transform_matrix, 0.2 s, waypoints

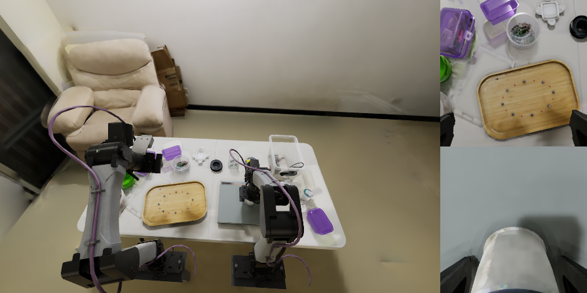R 274 -183 42, 0 0 -100, 1 -100 0, 65. L 276 238 319, 48 -2 -88, -1 -100 1, 90. Camera -83 -49 875, 64 3 -77, 5 -100 1
right matrix: 1.000 0.011 -0.004 0.274 0.011 -1.000 0.002 -0.183 -0.004 -0.002 -1.000 0.042; gripper: 0.065
left matrix: 0.876 -0.012 0.483 0.276 -0.004 -1.000 -0.018 0.238 0.483 0.014 -0.876 0.319; gripper: 0.090

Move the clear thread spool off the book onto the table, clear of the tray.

right matrix: 1.000 0.011 -0.006 0.273 0.011 -1.000 0.003 -0.183 -0.006 -0.003 -1.000 0.043; gripper: 0.057
